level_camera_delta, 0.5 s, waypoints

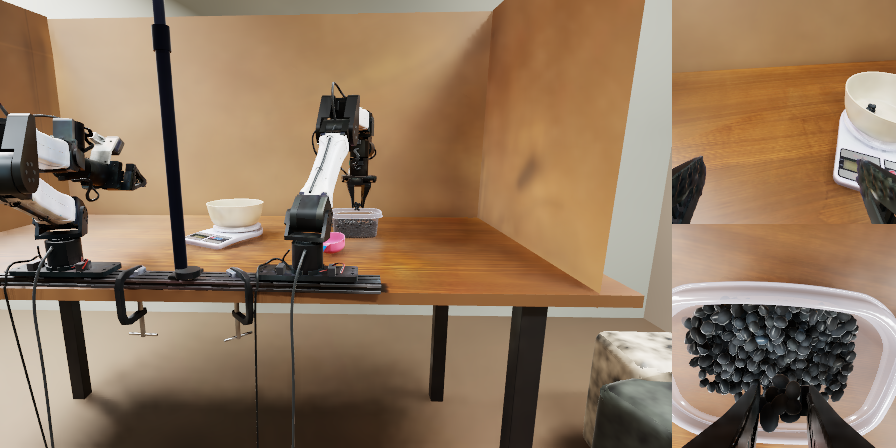R 65 193 1224, -2 100 -2, 100 2 7, 21. L -547 105 1054, 23 27 94, 97 0 -23, 95. Camera 290, 0 20 98, 100 0 0

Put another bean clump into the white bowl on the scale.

R432436499510496499499 L500500500500500500501
